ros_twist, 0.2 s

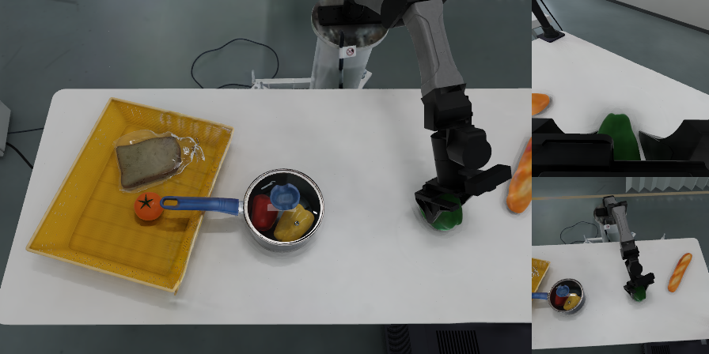R 651 101 30, 72 24 -65, 40 -91 10, 74. Camera 904 -319 853, -40 3 -91, 6 100 0

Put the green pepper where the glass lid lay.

twist: {linear: {x: -0.003, y: -0.002, z: -0.001}, angular: {x: 0.00, y: 0.00, z: 0.00}}
gripper: {position: 0.074}
